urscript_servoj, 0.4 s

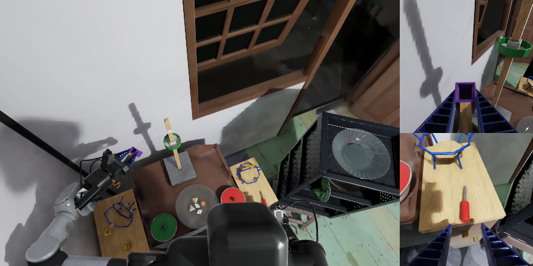R joints 27 -28 15 -91 35 -4 -37, 247 -293 42, 80 14 -58, 18 -98 1, 46. L joints -12 89 -37 -87 25 -39 39, 470 350 373, 77 -60 -21, -61 -79 3, 29. Camera 48 59 1342, 46 -1 -89, -4 -100 -1
servoj([0.4731, -0.4838, 0.2603, -1.5931, 0.6109, -0.0712, -0.6422]) # right
rq_move(142) # right
servoj([-0.2161, 1.5471, -0.6542, -1.5131, 0.4383, -0.6720, 0.6733]) # left
rq_move(184) # left

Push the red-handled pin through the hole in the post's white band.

servoj([0.3335, -0.4455, 0.2706, -1.4342, 0.6102, -0.0978, -0.6446]) # right
rq_move(255) # left
